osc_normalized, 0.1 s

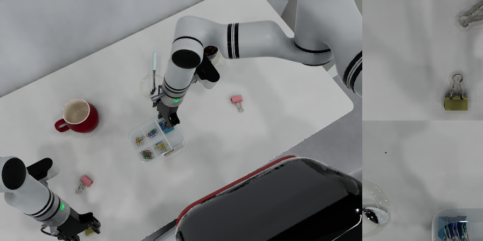R 357 -52 69, 1 21 -98, -100 4 0, 28. L 216 275 57, -40 5 -92, -14 -99 0, 46. Camera 124 46 806, 27 -18 -95, -55 -83 0

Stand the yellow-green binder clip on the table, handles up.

[-0.002, 0.002, 0.089, 0.000, 0.000, 0.000, 0.05, 0.000, 0.000, 0.000, 0.000, 0.000, 0.000, -0.50]
